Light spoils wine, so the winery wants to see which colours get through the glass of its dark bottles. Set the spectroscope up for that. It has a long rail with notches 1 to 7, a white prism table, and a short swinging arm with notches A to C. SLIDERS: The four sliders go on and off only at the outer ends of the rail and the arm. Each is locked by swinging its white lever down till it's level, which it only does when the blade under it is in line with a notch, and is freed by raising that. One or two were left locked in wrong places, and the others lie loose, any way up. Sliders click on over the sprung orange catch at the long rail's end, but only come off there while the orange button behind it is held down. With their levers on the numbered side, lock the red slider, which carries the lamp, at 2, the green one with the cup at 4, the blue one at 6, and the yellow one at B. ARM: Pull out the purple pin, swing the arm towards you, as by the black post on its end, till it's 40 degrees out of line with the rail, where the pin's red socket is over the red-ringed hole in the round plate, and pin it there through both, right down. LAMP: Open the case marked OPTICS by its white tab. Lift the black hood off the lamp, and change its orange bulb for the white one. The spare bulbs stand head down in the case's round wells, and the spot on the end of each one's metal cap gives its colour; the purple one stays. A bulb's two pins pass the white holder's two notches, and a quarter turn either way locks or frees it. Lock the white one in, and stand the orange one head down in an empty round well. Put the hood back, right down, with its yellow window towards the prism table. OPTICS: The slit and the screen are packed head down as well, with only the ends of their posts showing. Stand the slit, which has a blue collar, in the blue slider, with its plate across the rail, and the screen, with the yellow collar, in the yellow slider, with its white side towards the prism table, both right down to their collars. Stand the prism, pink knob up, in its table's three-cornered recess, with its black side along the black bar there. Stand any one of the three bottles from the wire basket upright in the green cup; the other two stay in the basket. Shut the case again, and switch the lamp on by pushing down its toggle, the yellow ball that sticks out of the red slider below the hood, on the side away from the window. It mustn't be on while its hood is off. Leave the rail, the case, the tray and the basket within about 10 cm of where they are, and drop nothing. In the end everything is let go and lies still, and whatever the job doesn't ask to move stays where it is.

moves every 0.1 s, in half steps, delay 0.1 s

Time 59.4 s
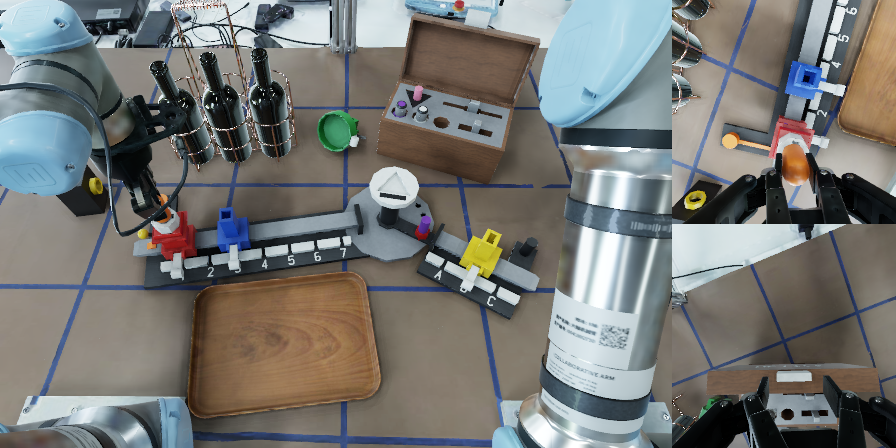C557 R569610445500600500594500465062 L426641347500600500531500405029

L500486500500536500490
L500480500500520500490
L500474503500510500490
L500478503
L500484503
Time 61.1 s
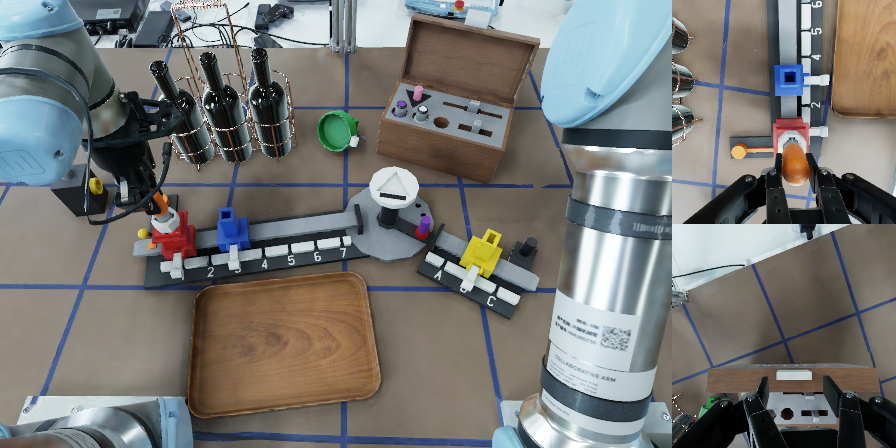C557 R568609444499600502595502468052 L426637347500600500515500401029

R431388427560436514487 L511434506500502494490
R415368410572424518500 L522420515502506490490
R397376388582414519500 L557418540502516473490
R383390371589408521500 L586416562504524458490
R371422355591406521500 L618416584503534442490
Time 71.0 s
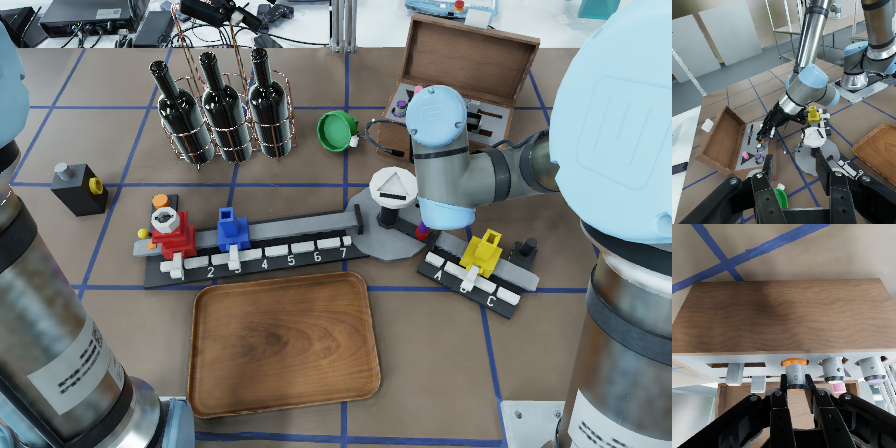C557 R553645409528563573407500536022 L475586394583551477461523411051

R495490489500500500510 L439504409522516523490
R490476471500500500510 L414504374530522532495
R483458456 L398504349536526538500
R482454451 L386506333540528542500
R482456451 L381506324543530545500
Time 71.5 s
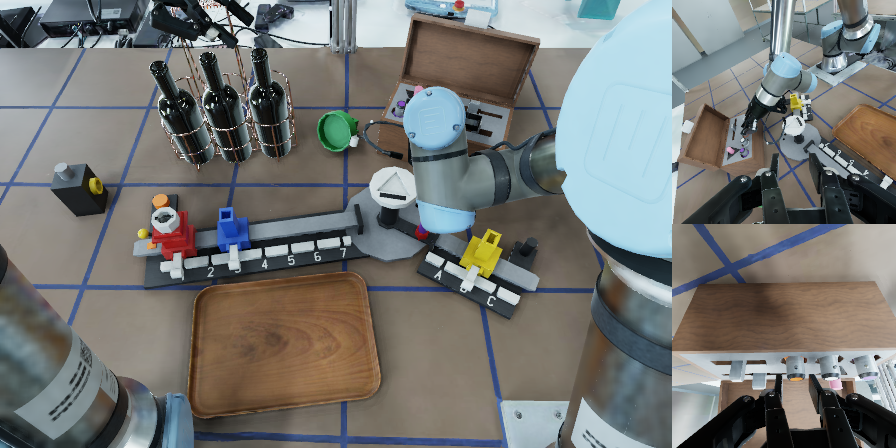C557 R551643406528563573407501536032 L466586380574563477451528418037

R487466463 L376508320544532547500
R491478476 L376508320544532547500
R495486486 L383538333545534548500
R499492493 L391566344547534549500
R500496497 L412614374547534549500
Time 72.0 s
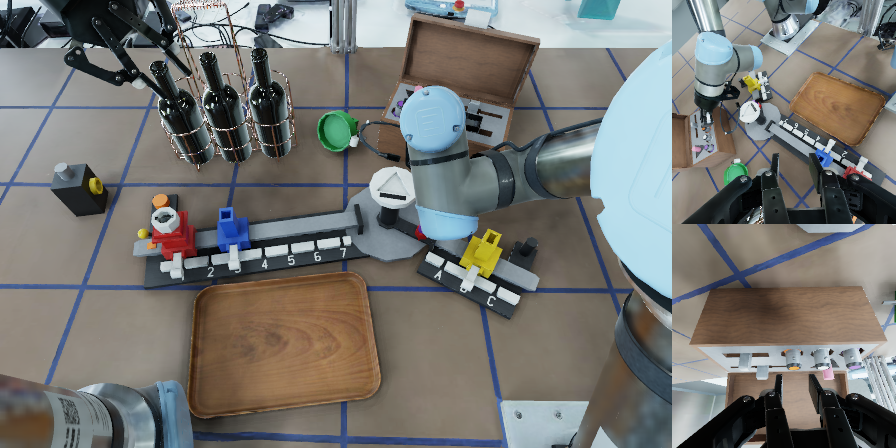C557 R549638401528563573407501536032 L446588351551585485429531437036

L429652402545534548500
L443682425545532548500
L452700441544532547500
L458708446544532547500
L462712451544532547500
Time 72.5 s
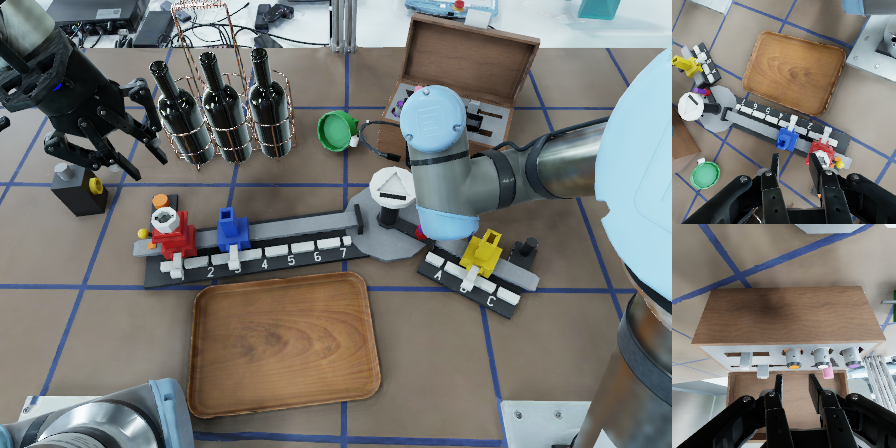C557 R549638400528563573407500536032 L437613338526596500413524457036

L462712451544532547500
L465712451544532547500
L466702452543530545500
L467692454540530542500
L473654460533524535500
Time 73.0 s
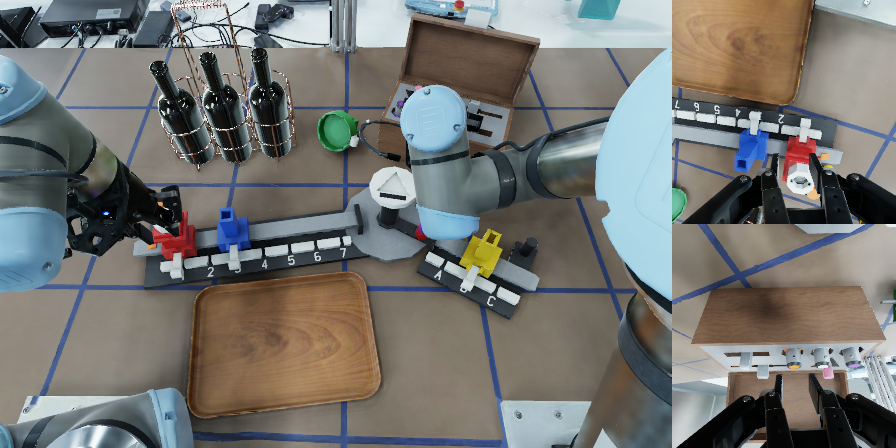C557 R549638400528563573407500536032 L431644332504598520403509476036

L480620467526520528500
L487578474516512517500
L492546483510508510500
L497526489504504504500
L499514493
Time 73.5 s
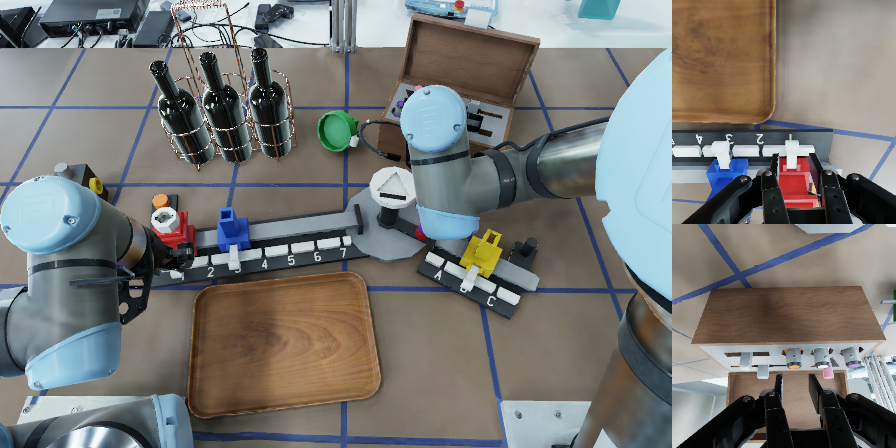C557 R549638400528563573407500536032 L428658328496595531401500484036

L500508497
L500504497
hold
hold
hold
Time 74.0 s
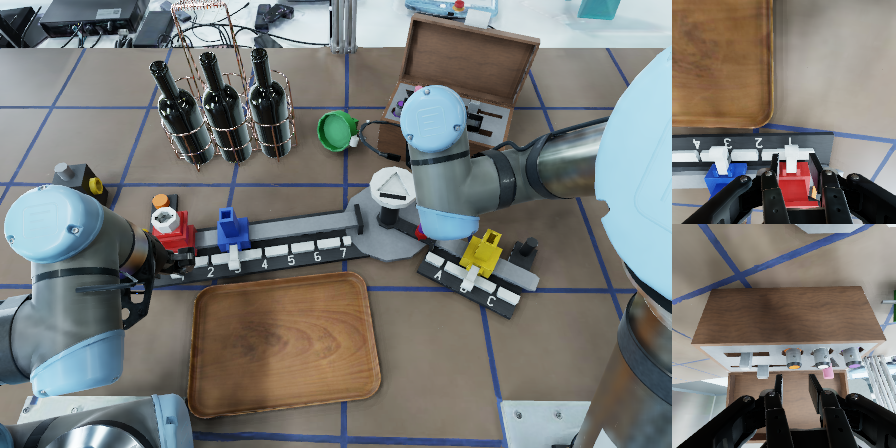C557 R550638400528563573407500536032 L428659328496595530401500485036

hold
L501512504
L500524508
L500542514
L499556520
L500554517
L500548517
L500534511
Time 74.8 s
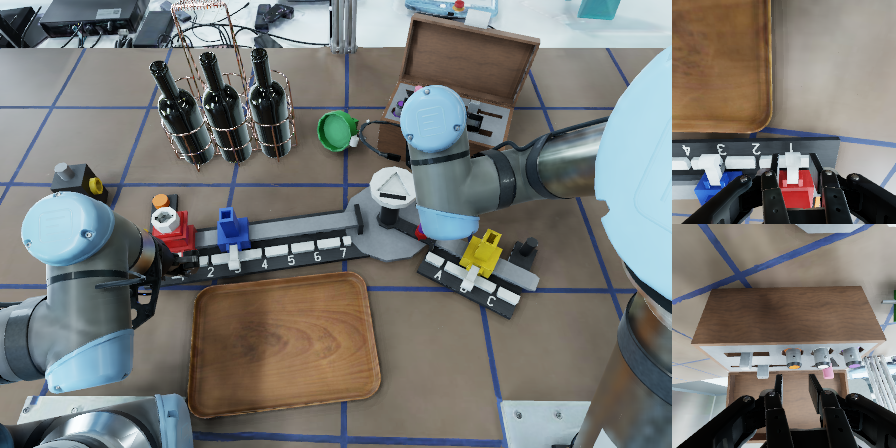C557 R549638400528563573407500536032 L428666330496595530401500485036

L500522508
L500510503501498501464
L500504503501498501464
L500500500501498501464
hold
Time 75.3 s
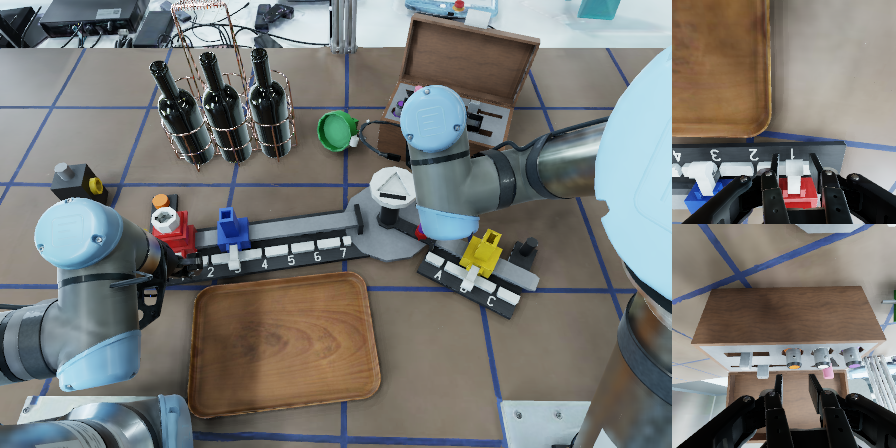C557 R549638400528563573407500536032 L428669331495595531401500485031

L500500500500500500476
L500500500500500500482
L500500500500500500482
L500498500492500500482
L500494500484500498490
L501490499470500495490
L501486499461500493490
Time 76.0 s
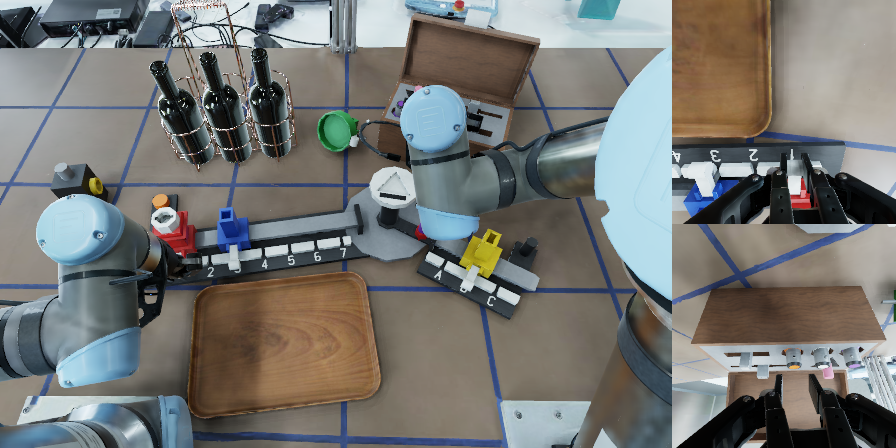C557 R549638400528563573407500536032 L428669331495596527401500485019

L500482500452500493490
L500480500448500491490
L500478503445500491490
L500478503444498490490
L500480503449498493490
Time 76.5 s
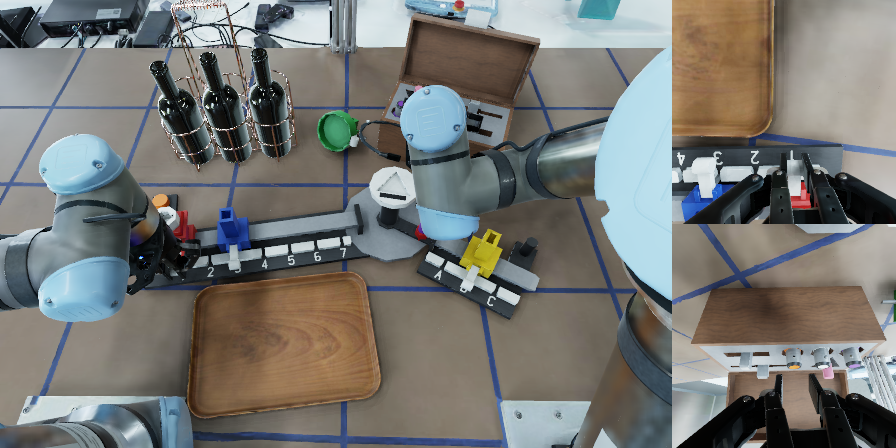C557 R549638400528563573407500536032 L428666330500600501401500485019

L500482506455498493490
L498486504468500495490
L498490504480500497490
L498492504490500498514
L500494503494500500510
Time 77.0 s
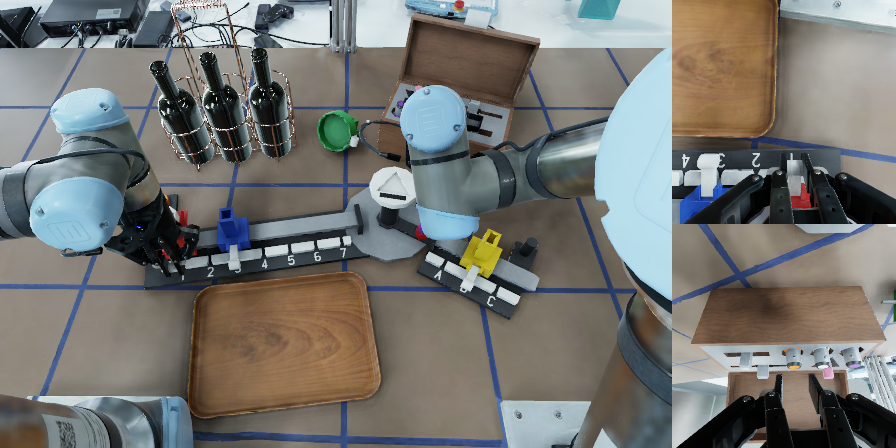C557 R549638400528563573407500536032 L428665331503598482401500484019

L498496504507500502510
L498498504517500503510
L500498506539500507507
L500500506558500509500
L500500506573500511500
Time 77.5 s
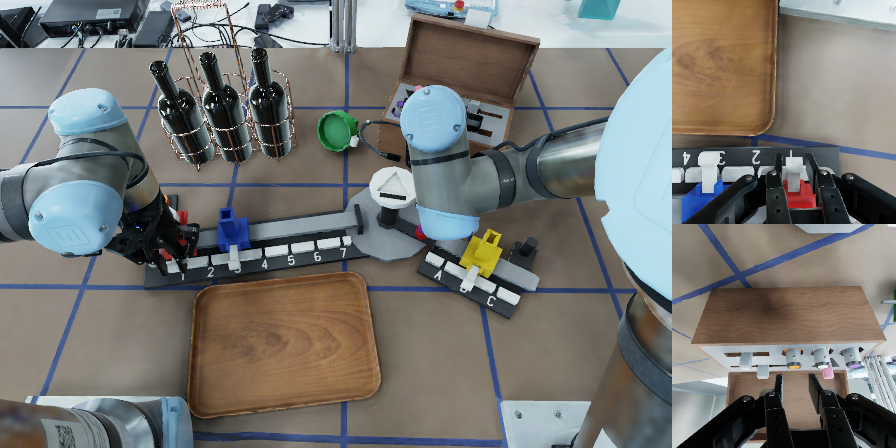C557 R549638400528563573407500536032 L428664331501600491401500484029

L500500506583500512500
L501500504575500512500
L500498503565500510500
L500496500544500508500
L501496499528500504500
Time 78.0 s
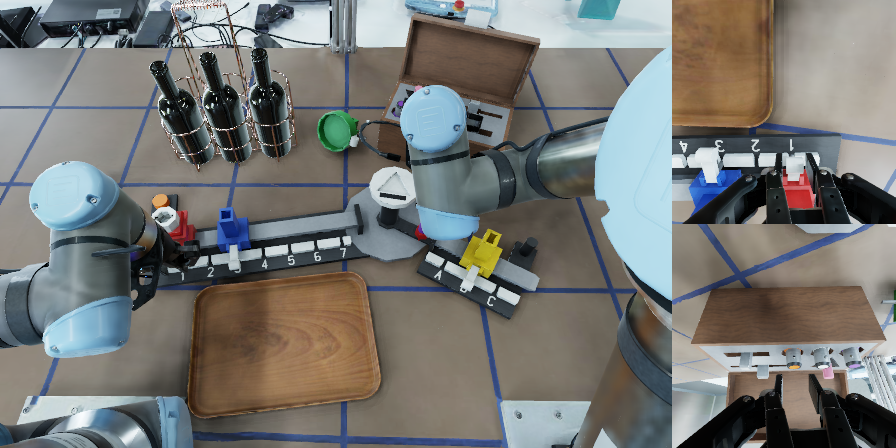C557 R549638400528563573407500536032 L428665332496597525401500484029

L501496499516500502472
L501496499508500500472
L500498500503500500472
hold
L500496500493500498482
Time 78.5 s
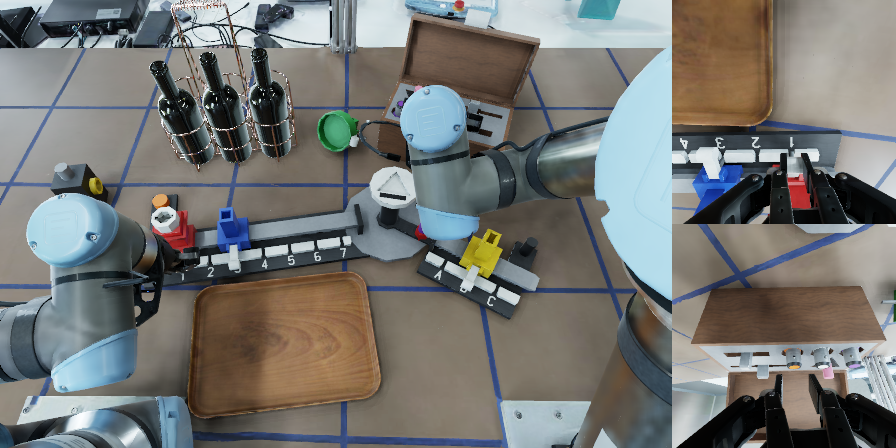C557 R549638400528563573407500536032 L428664332494594533401500484019

L500494503486500497482
L500492503472500496482
L500490506462500495490
L500486506453500494490
L498486507448500491490
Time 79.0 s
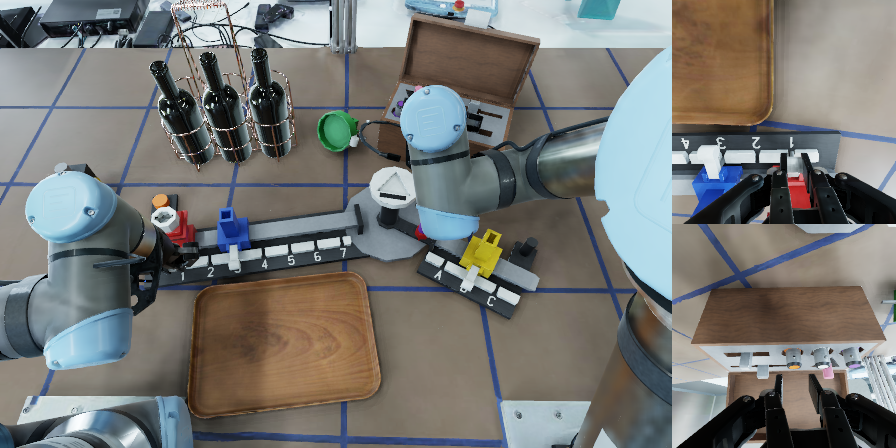C557 R549638400528563573407500536032 L428664332496597522401500484019

L498484507445500491490
L498484507445500491490
L498486507451500492490
L498488507455500493490
L500492506468500495490
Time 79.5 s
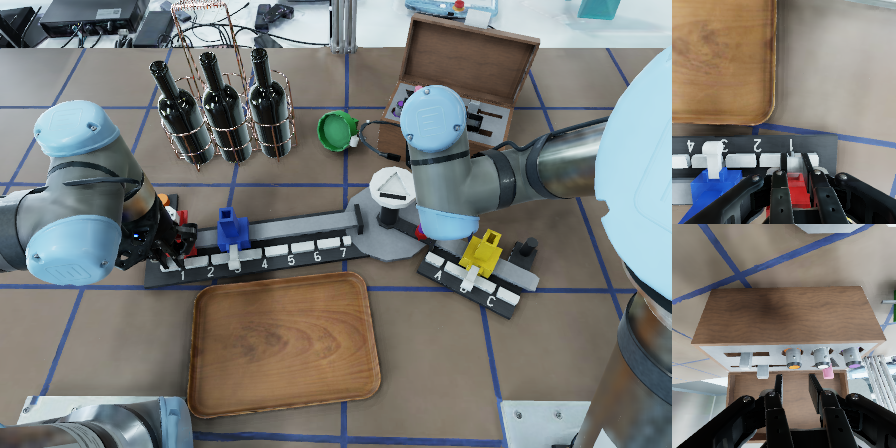C557 R549638400528563573407500536032 L428662333501600495401500484019

L498494504479500498490
L500496503487500498490
L499498501494500500490
hold
hold
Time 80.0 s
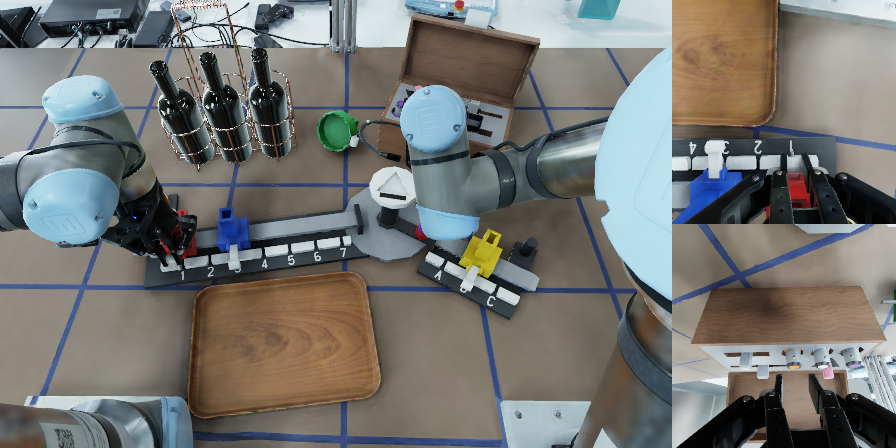C557 R549638400528563573407500536032 L428661334502599487401500484019

hold
hold
hold
hold
hold
L501500501500500500518
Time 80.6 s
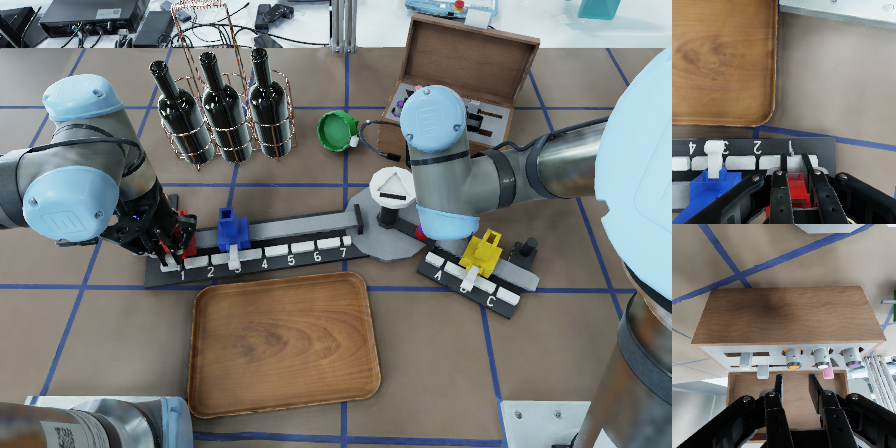C557 R549638400528563573407500536032 L428661334502599486401500484019

L501498501500500500518
L501490501500500500518
L500480503500500500518
L500452503508500500523
L500426503518500502508
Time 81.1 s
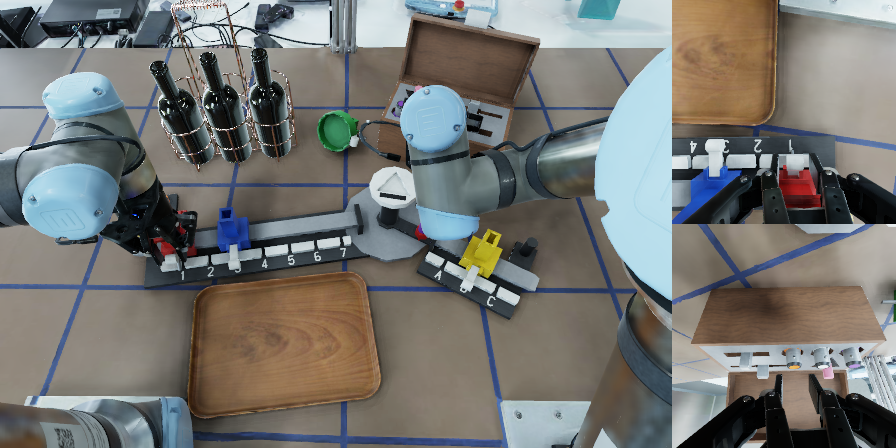C557 R549638400528563573407500536032 L428660334502599486401499484036

L502422496538500505508
L502426490556500507508
L503446486558500509500
L503462486554500507500
L502486490544502508500
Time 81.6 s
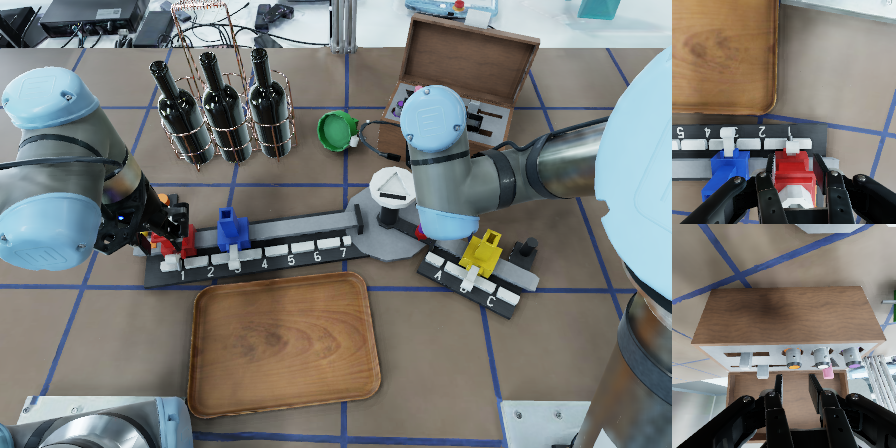C557 R549638400528563573407500536032 L428649334498600509401500484045

L500506494535502505500
L500526500525502504500
L498542504517500503500
L500552508510500502500
L498558510
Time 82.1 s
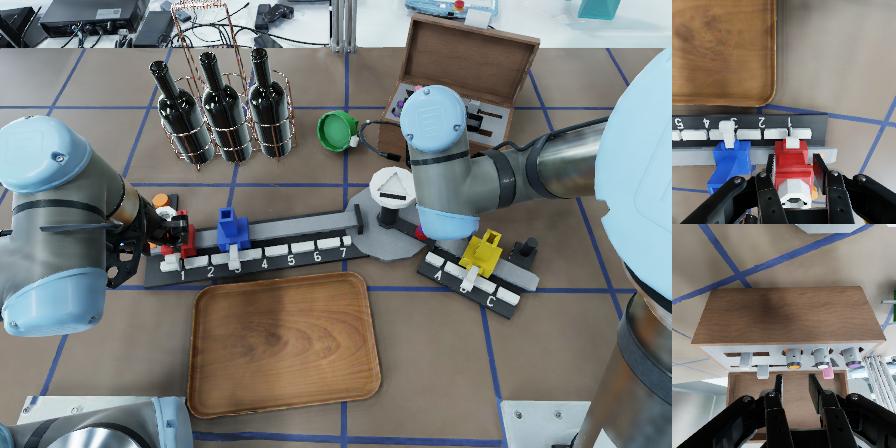C557 R549638400528563573407500536032 L428651334496597525401500484045

L498548507
L498534504
L500520500
L501512499
L500508497
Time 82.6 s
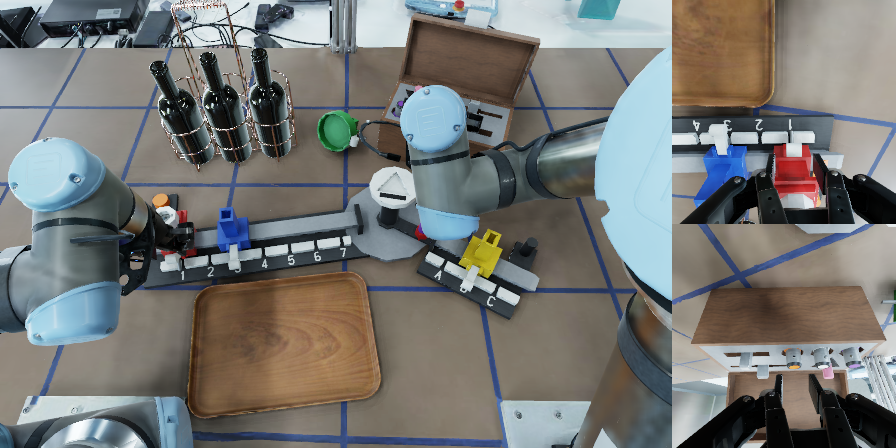C557 R549638400528563573407500536032 L428656335496596526401500484045

L500504497
hold
hold
hold
hold
R486500497497502503468 L500510503
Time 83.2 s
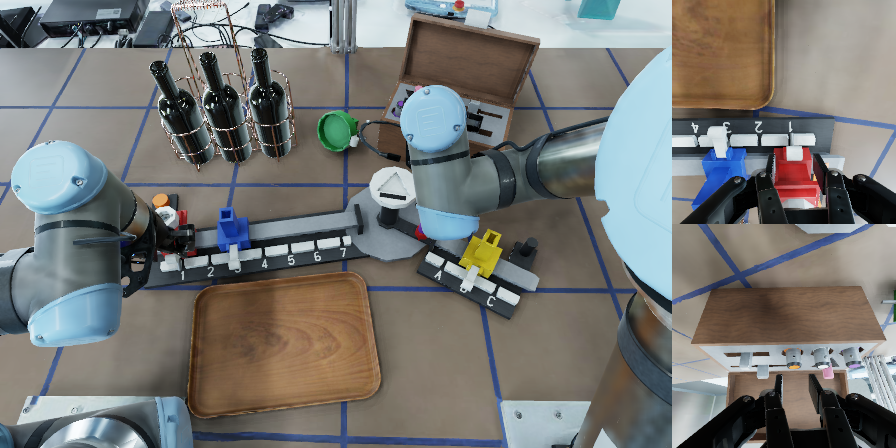C557 R549638400528563573407500536032 L428657335496597525401500484045

R470500495496504504468 L498522507
R428500485488510511468 L497542514
R392500478483514516490 L495562518
R351500470474518522479 L495562518
R320500464470522526495 L497560517
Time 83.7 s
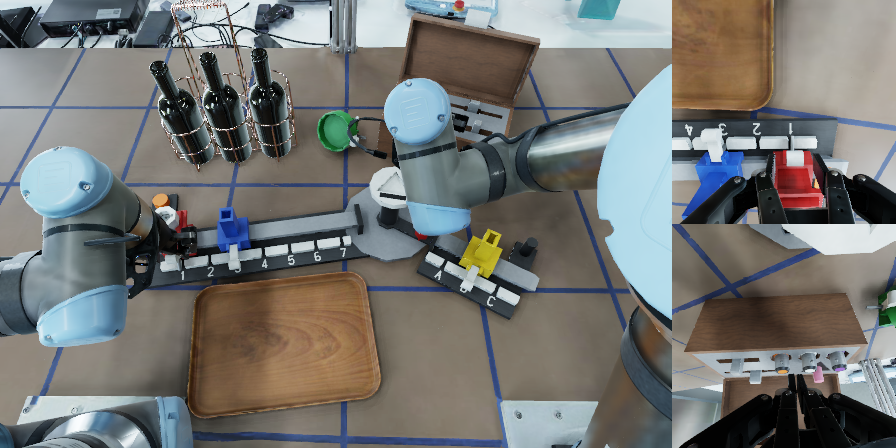C557 R540638399528568568408498540000 L427662337496597525401500484045

R302500459465524530500 L498542513500502500489
R290500456464524531500 L500526508500502500489
R285500453464526531500 L490514504500502500489
R284504451461526531500 L483508500
R282504450461526531500 L483504500
